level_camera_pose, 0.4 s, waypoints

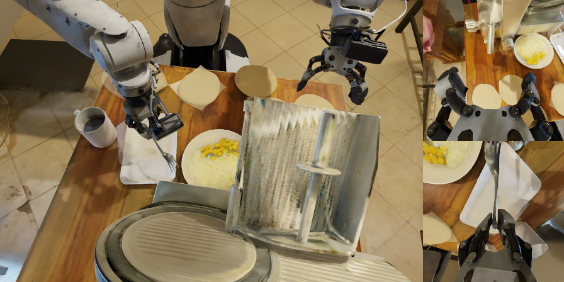R -167 594 327, 4 97 -26, -79 -12 -60, 11. L 266 476 350, -22 57 -79, -96 0 27, 120. Camera 664, 0 89 45, 100 0 0
R458649332504597474421488440011 L566619337478557421404500527120

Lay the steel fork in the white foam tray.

R451653340510598485401508487000
